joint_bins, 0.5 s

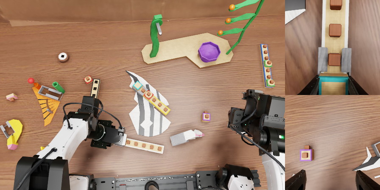R joints -11 49 45 -58 -3 -1, 212 -295 175, 48 -9 -87, -18 -98 0, 57. L joints -8 83 34 -43 23 96, 177 157 35, -10 -39 -91, -97 24 0, 31. Camera 44 46 888, 34 -2 -94, -6 -100 0

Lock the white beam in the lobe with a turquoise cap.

128 128 128 128 128 128 155 112 99 111 135 115 108 0
